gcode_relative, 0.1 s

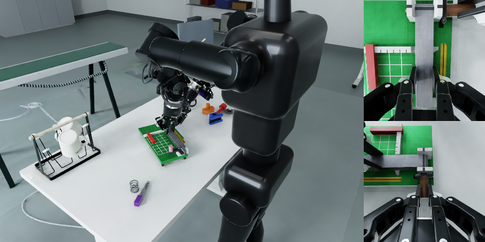R 426 -73 52, 29 54 -79, 88 -47 0, 16. L 371 25 56, 25 -13 -96, -46 -89 0, 27. Camera -257 801 704, 50 -69 -52, -81 -59 0

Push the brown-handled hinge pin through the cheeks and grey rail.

T1 G91 G1 X0.6 Y1.3 Z-0.8 A0.0 B0.0 C0.0 S0.0
